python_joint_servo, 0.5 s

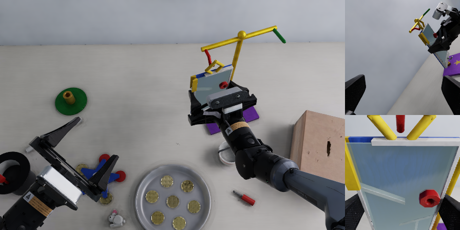R joints 29 98 -44 22 -37 -14, 417 -80 211, 91 34 -24, 35 -94 0, 92. L joints -12 43 -15 51 -31 -5, 235 161 303, 82 -57 -3, -44 -61 -66, 99. Camera 2 -2 862, 47 2 -88, 2 -100 -1
right.servo_j([0.507, 1.717, -0.770, 0.376, -0.641, -0.248])
right.gripper.move(0.092)
left.servo_j([-0.207, 0.749, -0.253, 0.882, -0.546, -0.091])
left.gripper.move(0.099)

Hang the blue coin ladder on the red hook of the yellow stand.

right.servo_j([0.494, 1.808, -0.811, 0.330, -0.670, -0.199])
right.gripper.move(0.080)
left.gripper.move(0.100)
